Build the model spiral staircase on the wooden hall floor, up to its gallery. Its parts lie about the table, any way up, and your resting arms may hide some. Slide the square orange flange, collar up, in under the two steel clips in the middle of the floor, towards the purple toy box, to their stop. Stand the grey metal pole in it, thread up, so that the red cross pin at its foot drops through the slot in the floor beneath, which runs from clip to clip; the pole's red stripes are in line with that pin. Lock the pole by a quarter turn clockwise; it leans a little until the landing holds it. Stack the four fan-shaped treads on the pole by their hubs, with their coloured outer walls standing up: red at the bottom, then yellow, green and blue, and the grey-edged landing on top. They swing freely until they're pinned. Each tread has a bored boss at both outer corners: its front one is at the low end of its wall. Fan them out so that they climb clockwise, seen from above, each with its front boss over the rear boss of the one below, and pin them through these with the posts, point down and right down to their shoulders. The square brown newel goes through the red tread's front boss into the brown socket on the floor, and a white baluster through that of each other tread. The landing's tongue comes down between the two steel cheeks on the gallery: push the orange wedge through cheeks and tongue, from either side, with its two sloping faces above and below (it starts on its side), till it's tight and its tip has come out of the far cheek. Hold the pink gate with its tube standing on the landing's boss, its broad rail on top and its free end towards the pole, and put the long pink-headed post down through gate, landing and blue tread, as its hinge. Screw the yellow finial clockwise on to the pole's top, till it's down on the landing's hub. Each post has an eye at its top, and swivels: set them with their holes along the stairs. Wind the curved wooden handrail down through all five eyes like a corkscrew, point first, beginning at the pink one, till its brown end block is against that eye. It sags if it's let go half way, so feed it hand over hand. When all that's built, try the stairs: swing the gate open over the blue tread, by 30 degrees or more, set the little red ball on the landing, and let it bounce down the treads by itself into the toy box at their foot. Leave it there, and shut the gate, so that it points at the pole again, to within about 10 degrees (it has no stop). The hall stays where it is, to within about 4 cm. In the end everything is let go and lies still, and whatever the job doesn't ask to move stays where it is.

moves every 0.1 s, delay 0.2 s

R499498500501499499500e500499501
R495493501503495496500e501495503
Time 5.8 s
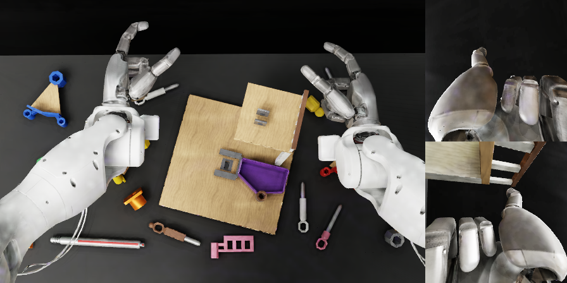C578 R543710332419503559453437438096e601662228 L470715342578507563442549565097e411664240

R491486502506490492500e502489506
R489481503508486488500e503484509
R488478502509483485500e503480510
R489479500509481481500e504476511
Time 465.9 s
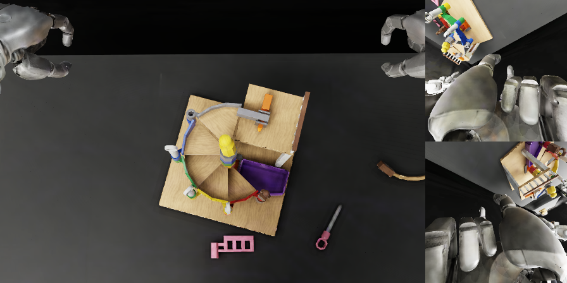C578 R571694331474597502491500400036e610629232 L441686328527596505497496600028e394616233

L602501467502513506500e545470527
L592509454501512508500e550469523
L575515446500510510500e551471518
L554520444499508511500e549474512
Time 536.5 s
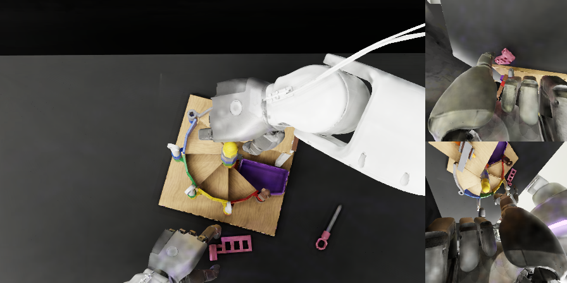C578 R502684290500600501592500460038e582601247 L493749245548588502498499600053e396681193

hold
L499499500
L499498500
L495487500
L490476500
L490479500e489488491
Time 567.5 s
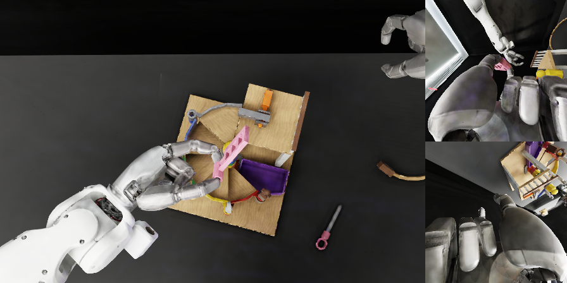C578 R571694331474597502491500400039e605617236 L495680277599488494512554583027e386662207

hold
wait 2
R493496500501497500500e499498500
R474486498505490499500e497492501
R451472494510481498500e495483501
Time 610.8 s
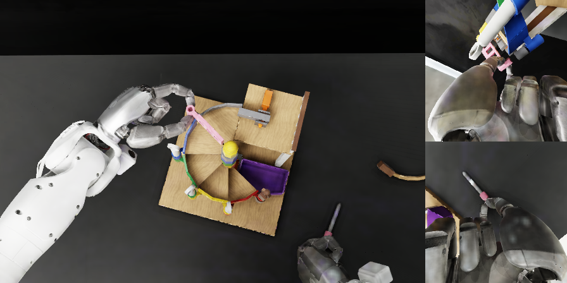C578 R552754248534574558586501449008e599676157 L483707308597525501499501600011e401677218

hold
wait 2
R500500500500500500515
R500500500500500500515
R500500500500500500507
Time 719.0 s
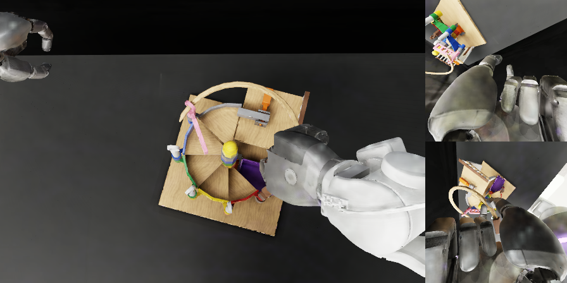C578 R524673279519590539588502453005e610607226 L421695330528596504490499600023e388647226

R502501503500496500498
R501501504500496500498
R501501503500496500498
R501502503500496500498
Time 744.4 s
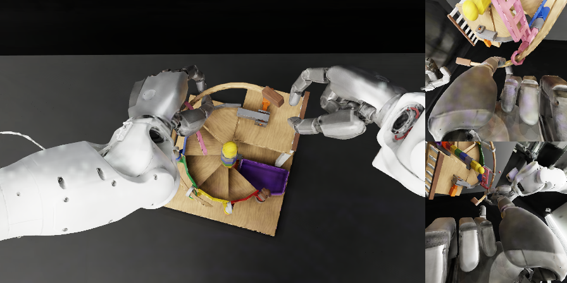C578 R523669295431571486485467407024e616623222 L491695313553580528455498589006e410619248

hold
hold
hold
hold
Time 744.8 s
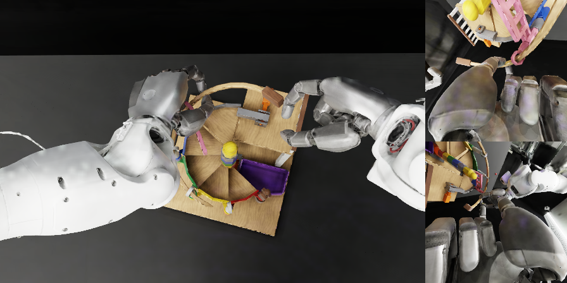C578 R522668293431570485485465407024e616623224 L491695313553580528455498589006e410619248

R489506495497501501500e496501506
R465521483489503505500e487504520
R443537468479505507500e476509534
R437546455474506505500e469513539
R447544451476506502500e470513533
R468530464484504500500e479510521
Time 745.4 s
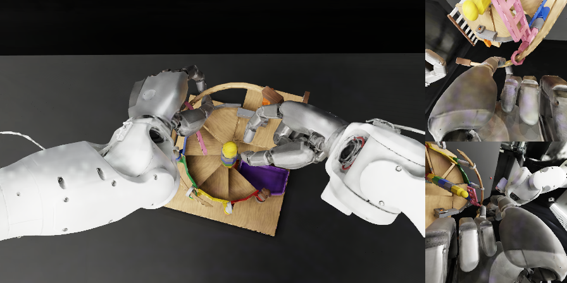C578 R501682282423558473482440422024e609625232 L491695313553580528455498589006e410619248

R488511485494501500500e492504508
R498501498
hold
hold
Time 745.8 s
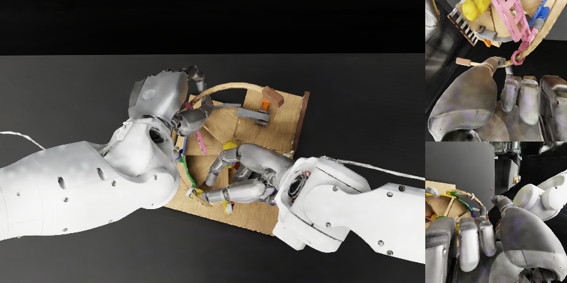C578 R493689273422554468479430432024e602629240 L491695313553580528455498589006e410619248

hold
R500518501e496508503
R500552501e489524507
R499558498e488527507
R499528496e494513503
R499504498
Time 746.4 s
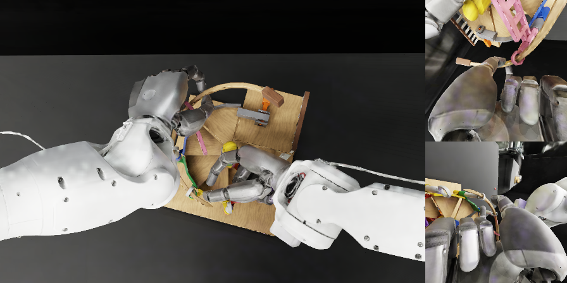C578 R493706273422554468479430432024e600633241 L491695313553580528455498589006e410619248

hold
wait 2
R498502500500500499505
R496504499500500499505
R495504498
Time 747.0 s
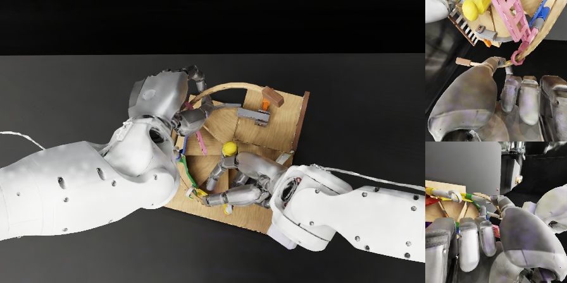C578 R492707273422554468479429432026e599636242 L491695313553580528455498589006e410619248

R496503497501500499500e492493507
R498502498e493490506
R497500500
R496502499
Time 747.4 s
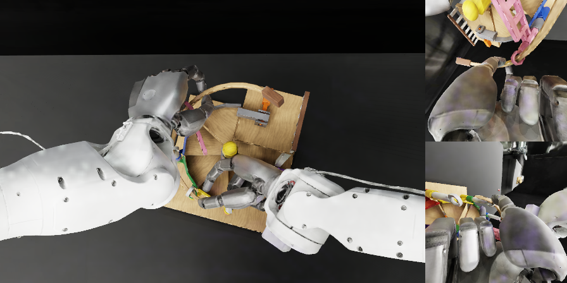C578 R491709272423555468478430431027e596635244 L491695313553580528455498589006e410619248

R496503499
R497503498
R497502498e494493505
R497502499e493491506
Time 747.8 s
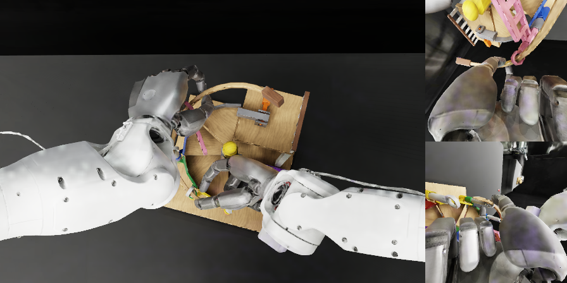C578 R490709271423555468478431431027e594634245 L491695313553580528455498589006e410619248

R497501500
R498502499
R497502499
R497502499
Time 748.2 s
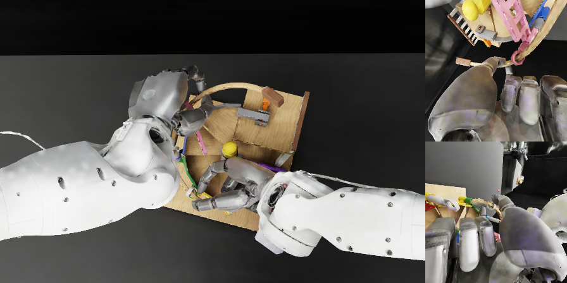C578 R488710271423555468478431431027e593633247 L491695313553580528455498589006e410619248

R497502499
R497502499e494495504
R498502499e494494504
R499500499500500500471
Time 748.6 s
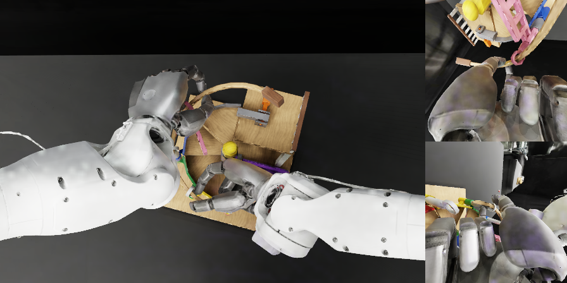C578 R487711271423555468478430432027e591633247 L491695313553580528455498589006e410619248

R499500499500500500471
hold
hold
hold
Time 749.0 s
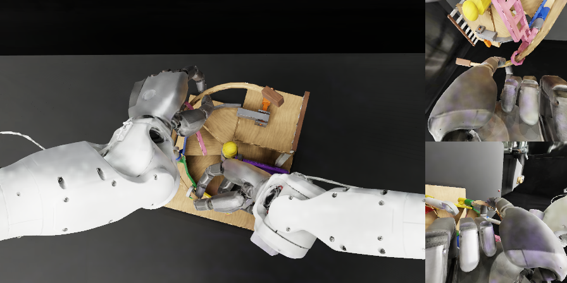C578 R487711271423556469478431431008e590632248 L491695313553580528455498589006e410619248

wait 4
L500500500500499500514
L500499500500499500506
L499499500500500500511
L499499499500500500511e509484502
L499499499500500500512e512480503
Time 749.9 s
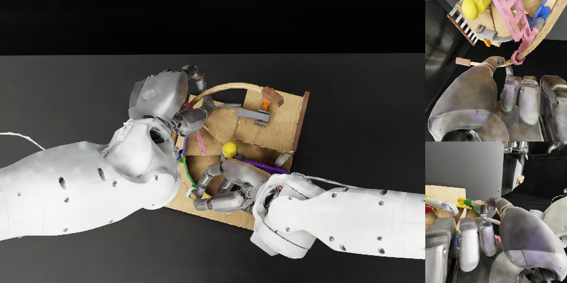C578 R487711271423556469478431431008e590632248 L490695313553580529454499589015e411617248

L501497500500501501507
L496494498
L492489496
L489478495e496474488
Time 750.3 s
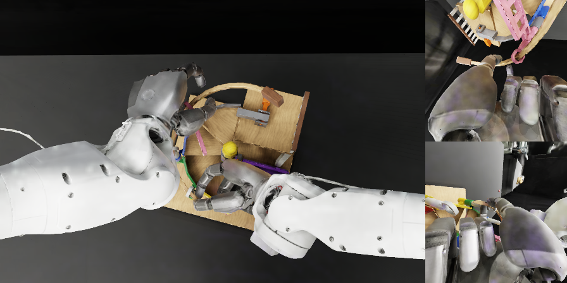C578 R487711271423556469478431431008e590632248 L490694313553580528455498589023e412612248

L487468494e495466483
L490469496
L492476497
L496488499
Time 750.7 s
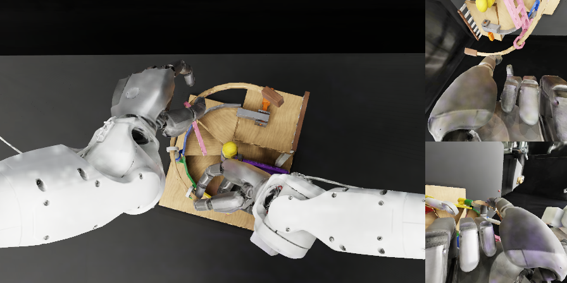C578 R487711271423556469478431431008e590632248 L485681310553580528455498589023e410603242

L499497500e505492499
Le506493501
hold
hold
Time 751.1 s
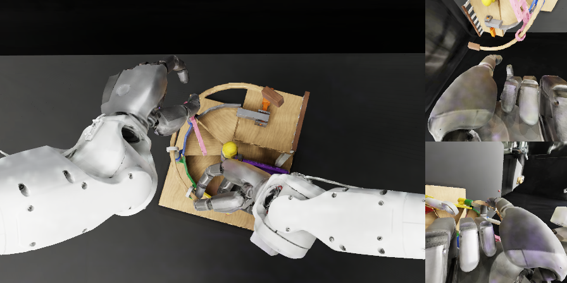C578 R487711271423556469478431431008e590632248 L484679310553580528455498589023e409600240

hold
L500499503501501500500e499502500
L497497513503505500500e495507500
L492495524505509502500e489513499
L483495532506511504500e485517498
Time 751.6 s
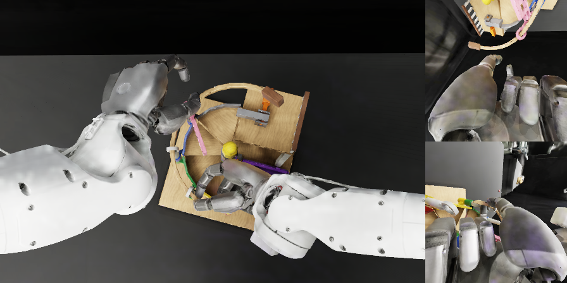C578 R487711271423555469478431431008e590632248 L483678314554579528460495591023e407603240

L470499535506513506500e483521496
L454506533504513509500e481523493
L439515528501511512500e480524491
L426523520497508513500e481524490
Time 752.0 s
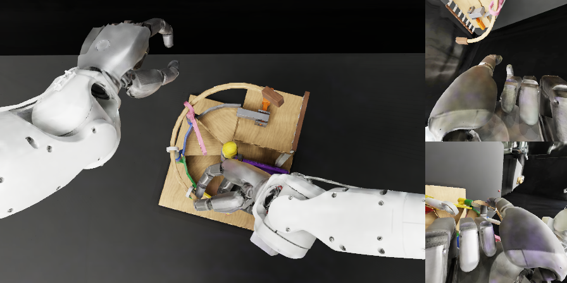C578 R487711271423555469478431431008e590632248 L471678327551582525478485596023e401610238

L418528510493505513500e482522488
L417529500491503513500e484520488
L425527493490501511500e487516489
L441522490490499507500e491512492
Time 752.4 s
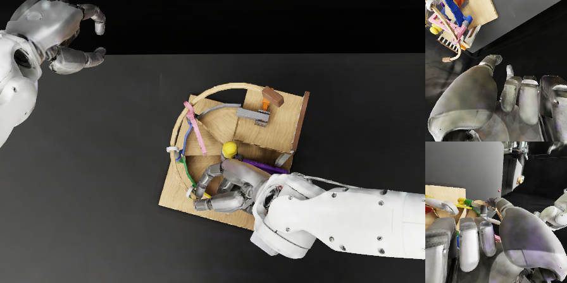C578 R487711271423555469478431431008e590632248 L433690333533594511491492599023e393619234

L465513492494499504500e495507495
L487505496e498503498
L498501499
hold
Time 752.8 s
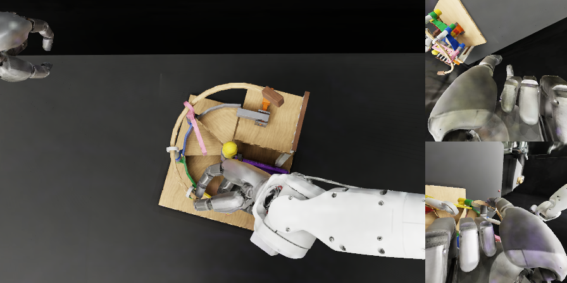C578 R487711271423555469478431431008e590632248 L421695330528596505490498599023e391622232

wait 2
L510499501499502499500e503499504
L538494505499508495500e512495515
L573488506499514491500e525491526
L601484501497519489500e536488533
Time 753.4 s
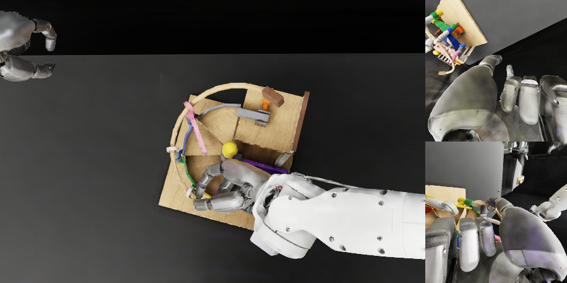C578 R487711271423555469478431431008e590632248 L433693331534594501498500600023e397620237

L617482493496522488500e545488536
L621482482496523487500e551489534
L615484473495523487500e553490529
L600487469495520489500e550493522
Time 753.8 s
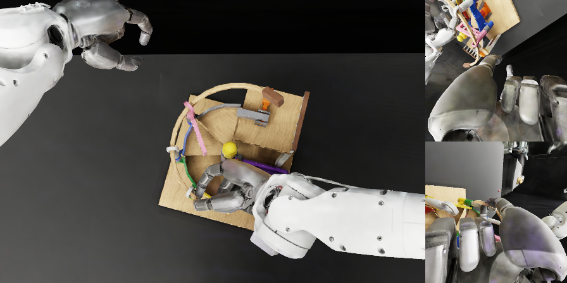C578 R487711271423555469478431431008e590632248 L482685326549585481531503595023e413616249

L576490470496515492500e540495514
L544494480497509496500e524497507
L516498493499503499500e510499503
L503500499
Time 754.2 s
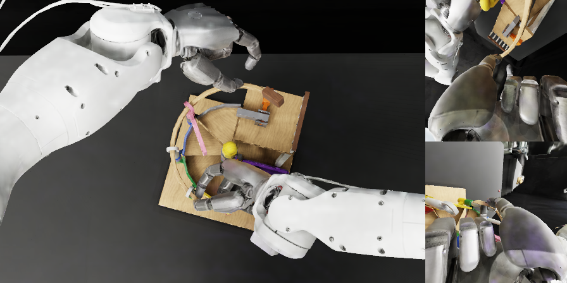C578 R487711271423555469478431431008e590632248 L510682316552579467549504587023e427614255

hold
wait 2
L501502499500500500505
L503504498500500501505
L504504497
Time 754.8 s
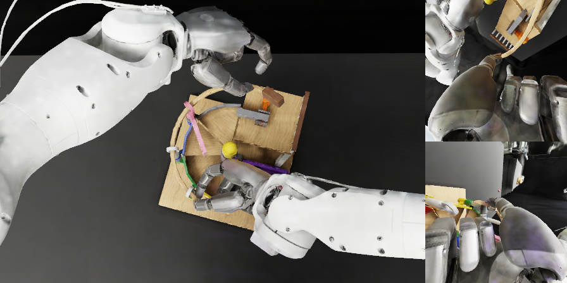C578 R487711271423555469478431431008e590632248 L510682316552579467549504587025e429614255

L503503497
L502504498500501501500e495509501
L502504498e495510501
L501504499
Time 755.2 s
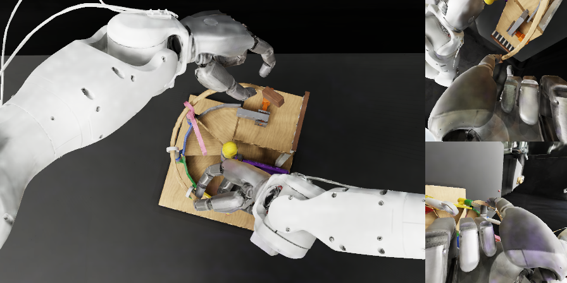C578 R487711271423555469478431431008e590632248 L512683315551580467550504587026e429615255

L502503498
L502503498
L502503499
L502503499
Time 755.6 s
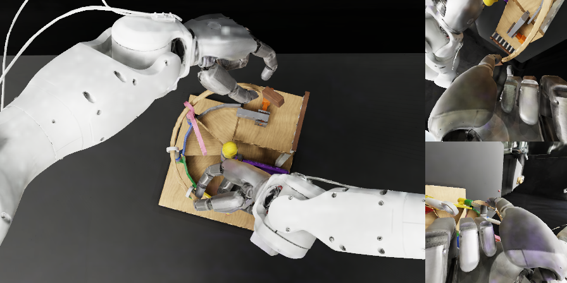C578 R487711271423555469478431431008e590632248 L512685314551580467549505587026e428617256

L502503499e496508500
L501502499e495508500
L500503498
L502503498
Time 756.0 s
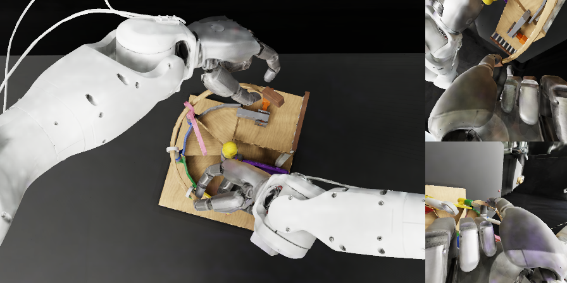C578 R487711271423555469478431431008e590632248 L513686314551580467549505587026e427618256

L502504499
L501503499
L501502499
L501502500500500501472
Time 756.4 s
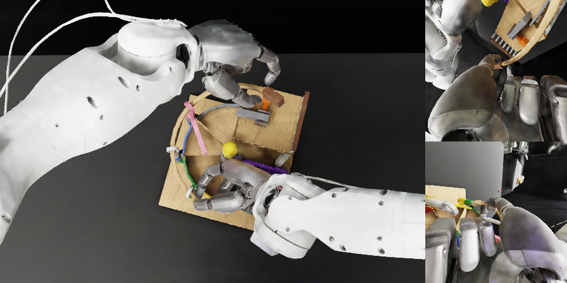C578 R487711271423555469478431431008e590632248 L514687313551580467549505587027e427619256

L500501500500500501472e497505500
Le496505500
hold
hold
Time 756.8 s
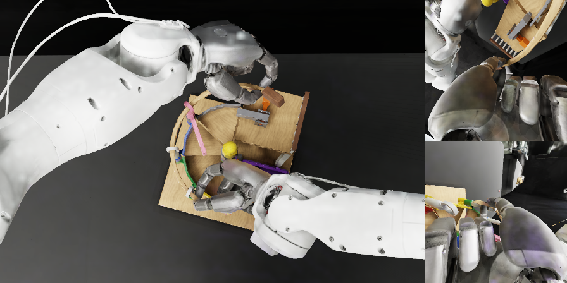C578 R487711271423555469478431431008e590632248 L514687313550580467549505587006e427620256

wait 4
R500500500500501500514
hold
R501499500500500500509
R502499502
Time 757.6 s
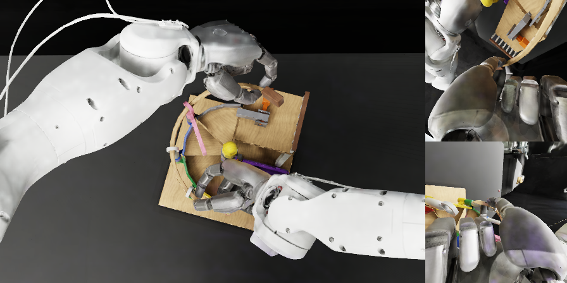C578 R487711270423555469478430432016e590632248 L514687313550580467549505587006e427621256

R502499502500500500508
R502499502500500500507
R507496504
R511493506
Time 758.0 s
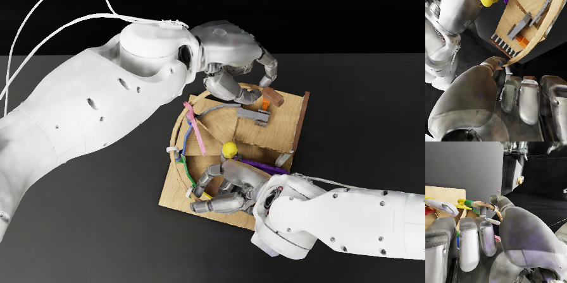C578 R487711270423555468479430432023e591631248 L514687313550580467549505587006e427621256

R513482507e510481495
R513471507e512475493
R507471506
R503476503
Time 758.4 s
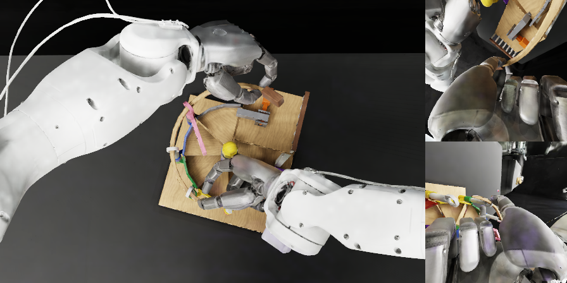C578 R492703272423555468479430432023e594626246 L514687313550580467549505587006e427621256

R501487502
R501497502
hold
hold
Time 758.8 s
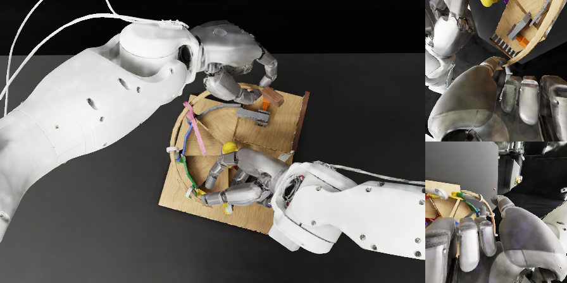C578 R493697272423555468479430431023e598621243 L514687313550580467549505587006e427621256

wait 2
R506492501
R512483501
R519473502
R524466502
R527462502e521473473
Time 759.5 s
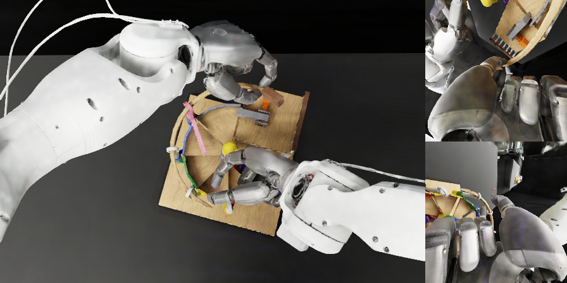C578 R497690272423555468478430432023e602617239 L514687313550580467549505587006e427621256

R528461502e520472470
R526460503
R525463502
R520471502
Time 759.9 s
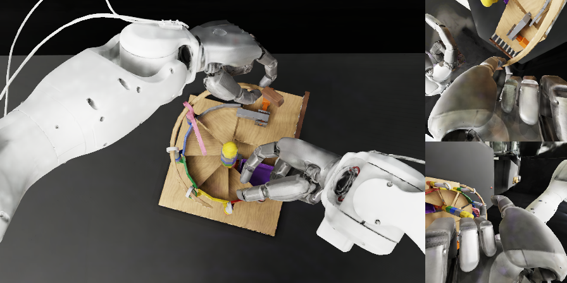C578 R509674273423555468478430432023e610608227 L514687313550580467549505587006e427621256

R515478502e507487481
R508488501e501488490
R501495501
hold
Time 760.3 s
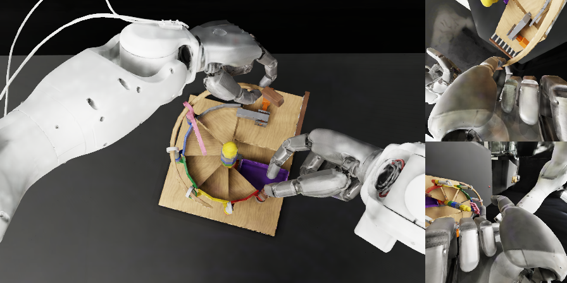C578 R516664273423555468478430432023e615604219 L514687313550580467549505587006e427621256

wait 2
R502501505502501500500e500500501
R507504520506501499500e498501504
R515507539511501497500e496502508
R523512551515501496500e494503511
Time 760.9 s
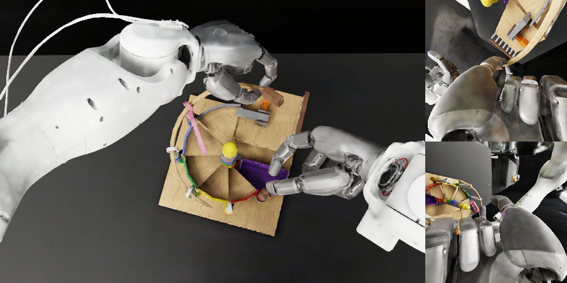C578 R518665280423558473476436427023e614604220 L514687313550580467549505587006e427621256

R531517559517500494500e493504514
R538521563519498491500e491506517
R543525561519495487500e490508518
R548528555518493484500e490510518
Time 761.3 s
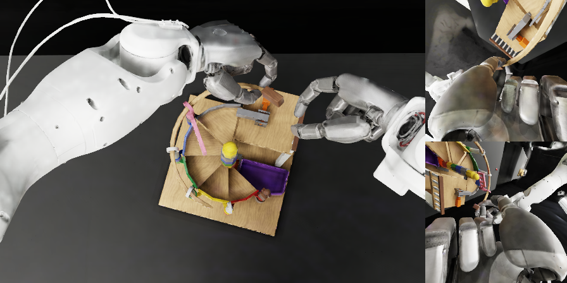C578 R533673306432572491472462412023e611607226 L514687313550580467549505587006e427621256

R550530547516491483500e490510517
R550530538513490482500e490511516
R548529529510489481500e490511514
R544527521507489482500e491510513
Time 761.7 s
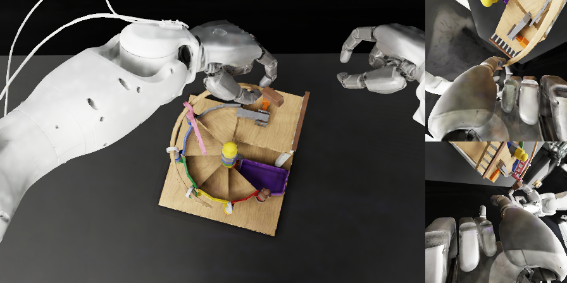C578 R555685325454589502479491403023e607611233 L514687313550580467549505587006e427621256

R537522514504491485500e492509510
R528516508502493489500e494508507
R516510504501495493500e497505504
R505504501500498497500e498502502
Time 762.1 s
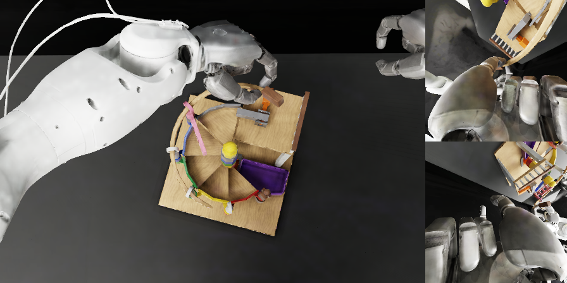C578 R569693331472596503489500401023e604614236 L514687313550580467549505587006e427621256

hold
hold
hold
hold
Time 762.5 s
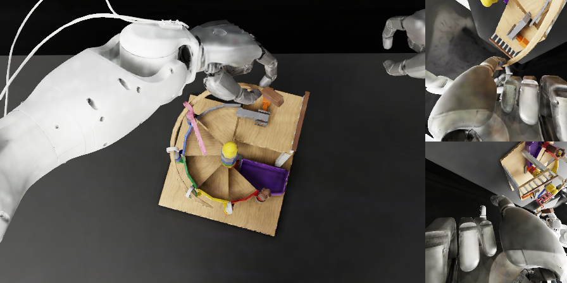C578 R571694331474597502491500400023e603615237 L514687313550580467549505587006e426620256

L499499501503498500498
L498498502506497499498
L497499502504496499498
L497500502501496500498
L497500502500496500498
L497500502500496500498
